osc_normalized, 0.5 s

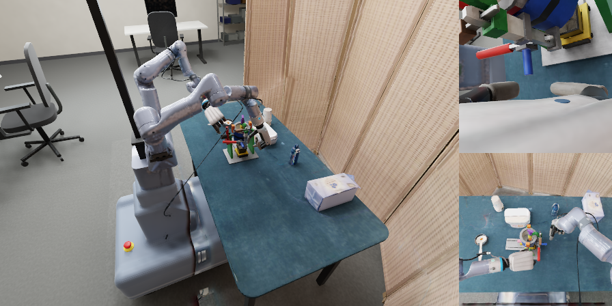R 456 -98 165, -55 47 -69, 75 -8 -66, 36, tips -9 106 113, -24 137 134, -28 82 82, -48 88 81, -64 89 70. L 317 37 193, 31 -3 -95, 0 -100 3, 26, tips -17 107 107, -2 129 134, 8 89 66, 27 85 67, 45 85 61. Camera 66 -923 873, 24 73 -65, 95 -32 -1

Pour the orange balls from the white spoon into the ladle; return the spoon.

[0.052, -0.118, -0.004, 0.029, -0.061, -0.288, -0.11, -0.009, -0.023, 0.030, 0.000, 0.037, 0.004, 0.000, 0.000, 0.000, 0.000, 0.000, 0.000, 0.000, 0.000, 0.000, -0.017, 0.376, -0.120, 0.016, -0.076, 0.072, 0.21, 0.001, -0.007, 0.011, 0.000, 0.020, 0.005, 0.000, 0.000, 0.000, 0.000, 0.000, 0.000, 0.000, 0.000, 0.000]
